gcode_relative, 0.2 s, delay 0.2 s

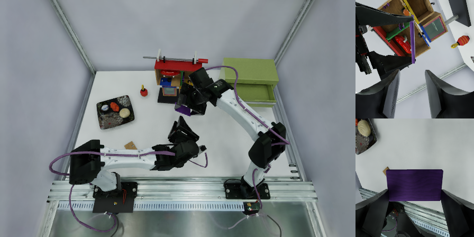R 316 -15 219, 37 43 -82, -9 -87 -49, 81. L 242 6 225, 94 -21 -27, -13 52 -84, 41. Camera -174 2 951, 51 1 -86, 1 -100 -1

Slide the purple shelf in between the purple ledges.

T1 G91 G1 X0.0 Y0.0 Z0.0 A-0.1 B0.0 C0.0 S40.2
T2 G91 G1 X0.0 Y0.0 Z0.0 A0.0 B0.0 C0.0 S39.5
